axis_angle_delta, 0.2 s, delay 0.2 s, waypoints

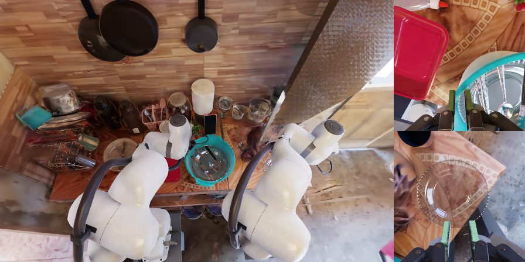R 272 -490 231, 5 -7 -100, -83 -56 0, 29. L 358 95 174, 0 -1 -100, 45 -89 1, 17. Camera -91 28 1210, 49 0 -87, -5 -100 -2

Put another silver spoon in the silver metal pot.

right position: 0.0 0.0 0.0; rotation: 0.06 0.02 -1.00 0.2; gripper: 2.9
left position: -0.8 -3.7 0.7; rotation: 0.09 0.01 1.00 5.0; gripper: 1.7
